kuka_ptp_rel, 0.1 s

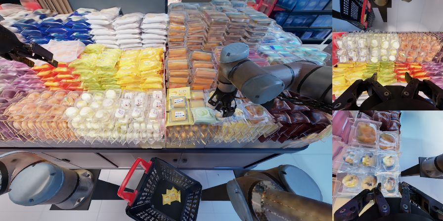R joints 103 -107 125 -106 -105 -82, 314 -281 353, 2 -26 -97, -99 -10 0, 58. L joints 71 -126 113 -102 -81 -16, 374 479 569, 46 1 -89, 0 100 1, 88. Camera -44 1 813, 62 1 -79, 1 -100 0

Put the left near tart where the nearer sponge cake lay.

R: PTP_REL {A1 -0.29, A2 0.30, A3 0.79, A4 -1.17, A5 -0.01, A6 -0.30}
R: GRIP(57.2)
